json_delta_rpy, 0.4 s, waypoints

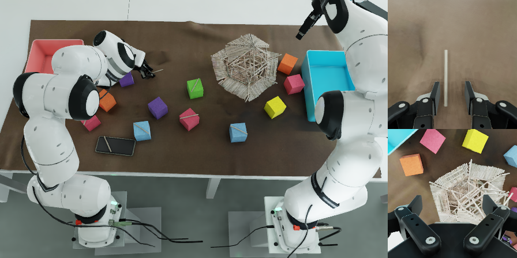R 595 -383 338, -10 22 -97, -79 58 21, 88. L 614 226 23, 16 -45 -88, -93 -37 2, 36. Camera -175 9 1197, 39 0 -92, 3 -100 1

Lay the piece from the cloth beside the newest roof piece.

{"right": {"position": {"x": 0.1, "y": 0.0, "z": 0.1}}, "left": {"position": {"x": 8.2, "y": -0.2, "z": -7.2}, "rotation": {"roll": -1.0, "pitch": -1.8, "yaw": 0.5}}}
